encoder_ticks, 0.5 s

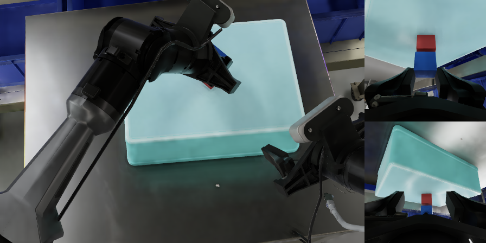R joints 30 58 -46 -2 38 1, 261 -156 172, 61 33 -72, -49 87 -1, 64. L joints -38 117 -115 -11 56 18, 413 -69 176, 37 -51 -78, 80 61 -2, 33. Camera 66 29 763, 38 -5 -92, -14 -99 0
2389,2706,1526,2026,2484,2065,64,1614,3375,736,1922,2684,2249,33

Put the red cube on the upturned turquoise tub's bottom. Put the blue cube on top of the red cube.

2397,2716,1518,2024,2471,2073,65,1613,3359,746,1927,2679,2259,20
